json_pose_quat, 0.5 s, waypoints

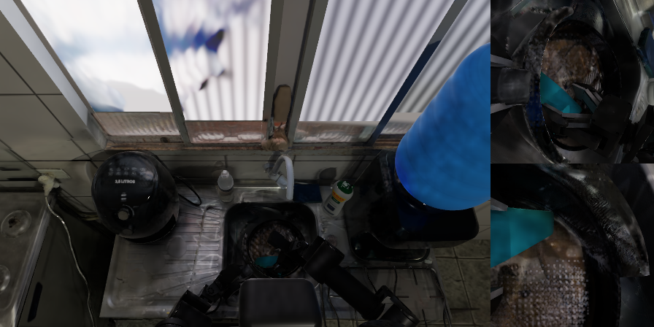R 317 -46 -53, 6 53 -85, 90 -40 -18, 72. L 258 67 1, 49 -59 -64, -77 -64 0, 36. Camera 46 60 1234, 48 0 -88, 0 -100 0
{"right": {"position": [0.317, -0.046, -0.053], "rotation": [0.216, -0.819, -0.504, -0.170], "gripper": 0.072}, "left": {"position": [0.258, 0.067, 0.001], "rotation": [0.181, 0.820, -0.386, 0.381], "gripper": 0.036}}

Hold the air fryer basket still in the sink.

{"right": {"position": [0.357, -0.043, -0.008], "rotation": [0.205, -0.786, -0.556, -0.175], "gripper": 0.031}, "left": {"position": [0.259, 0.068, 0.001], "gripper": 0.000}}
